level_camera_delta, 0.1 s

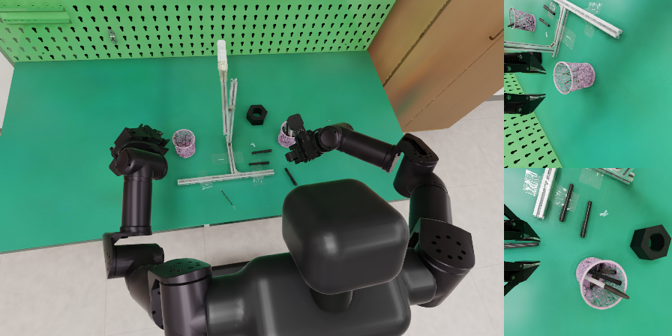R 291 1049 549, -7 95 30, 92 -6 40, 28. L -217 949 540, 30 79 54, -75 -16 64, 29. Camera 1154, 10 90 42, 99 -11 0

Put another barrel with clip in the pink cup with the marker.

R497526483487492499499 L500500500500500500501
